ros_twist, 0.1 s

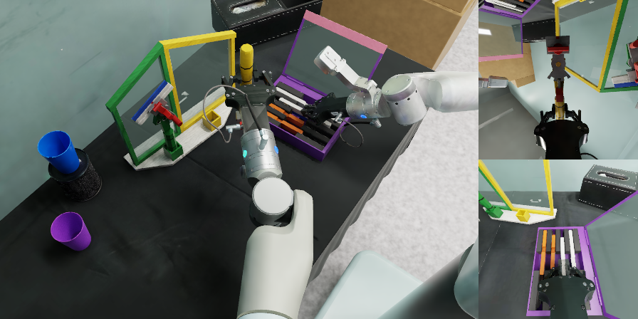R 472 -166 51, 74 4 -67, 5 -100 0, 9. L 531 7 288, 73 -68 9, 68 73 0, 22. Camera 213 419 840, 33 -40 -86, -78 -63 0

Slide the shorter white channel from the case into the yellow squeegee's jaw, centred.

right_twist: {linear: {x: -0.004, y: 0.004, z: 0.132}, angular: {x: -0.01, y: 0.00, z: 0.04}}
right_gripper: {position: 0.000}
left_twist: {linear: {x: 0.000, y: 0.000, z: 0.000}, angular: {x: 0.00, y: 0.00, z: 0.00}}
left_gripper: {position: 0.000}
